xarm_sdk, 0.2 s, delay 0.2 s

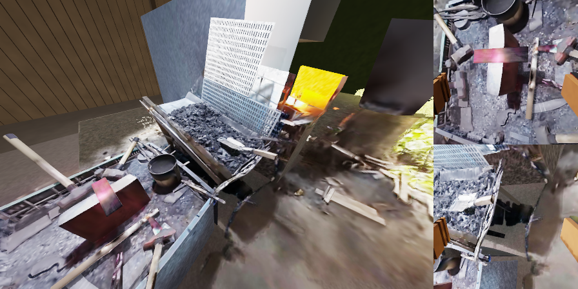R 430 -494 689, 78 2 -62, -40 -75 -53, 68. L 383 488 674, 56 -2 -83, -56 -75 -36, 68. Base. Head 0 38. Camera 262 2 845, 79 0 -62, 0 -100 0
right.set_servo_cartesian([430.3, -494.1, 689.0, -139.5, -35.3, -54.4])
right.set_gripper_position(850)
left.set_servo_cartesian([383.4, 487.7, 673.8, -156.7, -25.6, -47.3])
left.set_gripper_position(850)
base.move(0.0, 0.0, 0.0)
head.move(0.0, 38.4)

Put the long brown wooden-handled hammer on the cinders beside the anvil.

right.set_servo_cartesian([430.3, -494.0, 688.9, -139.6, -35.2, -54.4])
base.move(8.0, -0.9, -0.9)
